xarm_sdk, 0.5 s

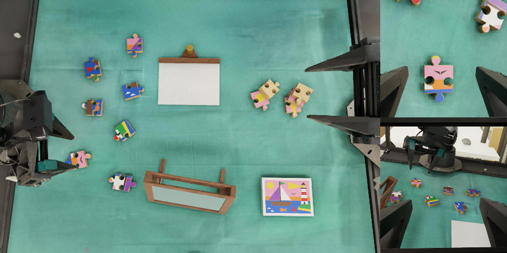R -3 -177 269, -2 100 -5, 99 3 16, 65. L -74 266 76, -7 -53 -84, -93 -26 24, 64. Camera -133 8 664, 19 1 -98, 1 -100 0
right.set_servo_cartesian([-2.5, -176.8, 268.6, 105.8, -80.3, 165.5])
right.set_gripper_position(850)
left.set_servo_cartesian([-74.1, 266.4, 75.9, 164.0, -28.5, -66.6])
left.set_gripper_position(844)

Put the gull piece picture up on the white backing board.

right.set_servo_cartesian([-2.5, -176.7, 268.6, 105.8, -80.3, 165.4])
left.set_servo_cartesian([-84.3, 272.0, 56.2, 174.4, -25.1, -72.1])
